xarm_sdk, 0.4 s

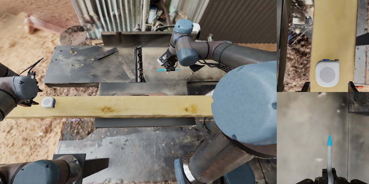R 555 -200 72, 0 1 -100, -100 -2 0, 9. L 344 508 133, 0 0 -100, -100 -5 0, 66. Camera 69 6 752, 44 -2 -90, -2 -100 1
right.set_servo_cartesian([555.4, -200.1, 72.5, -179.7, 0.3, -89.0])
right.set_gripper_position(86)
left.set_servo_cartesian([343.6, 508.3, 133.5, -179.9, 0.2, -87.2])
left.set_gripper_position(644)

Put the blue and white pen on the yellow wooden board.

right.set_servo_cartesian([549.1, -205.5, 83.9, -179.7, 0.3, -88.9])
right.set_gripper_position(2)
left.set_servo_cartesian([343.7, 508.3, 133.7, -179.8, 0.2, -87.3])
left.set_gripper_position(637)
